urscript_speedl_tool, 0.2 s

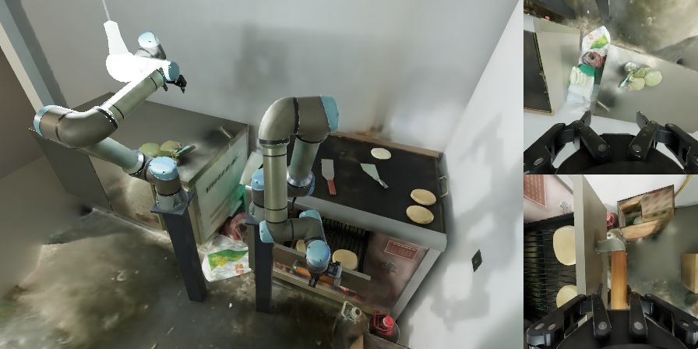R 225 1045 653, 14 94 31, -38 34 -86, 42. L -440 553 1388, 8 88 47, -99 0 16, 87. Camera 1116, 0 62 78, 100 0 0

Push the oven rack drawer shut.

speedl(in_tool([-0.001, -0.061, 0.021, 0.00, 0.00, 0.00]), a=5) # right
rq_move(133) # right
speedl(in_tool([0.000, 0.000, 0.000, 0.00, 0.00, 0.00]), a=5) # left
rq_move(1) # left
